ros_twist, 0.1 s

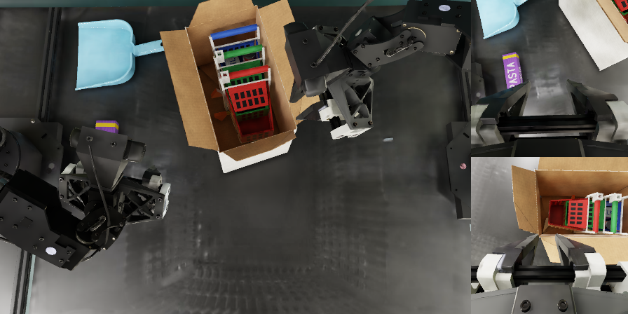R 59 -71 217, -13 52 -85, 96 27 1, 25. L -25 194 157, 63 -7 -78, -19 -98 -7, 53. Camera -165 8 802, 24 3 -97, 1 -100 -3

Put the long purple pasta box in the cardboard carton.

right_twist: {linear: {x: 0.000, y: 0.000, z: 0.000}, angular: {x: 0.00, y: 0.00, z: 0.00}}
right_gripper: {position: 0.026}
left_twist: {linear: {x: -0.049, y: 0.165, z: -0.168}, angular: {x: -0.09, y: -0.48, z: 0.69}}
left_gripper: {position: 0.059}
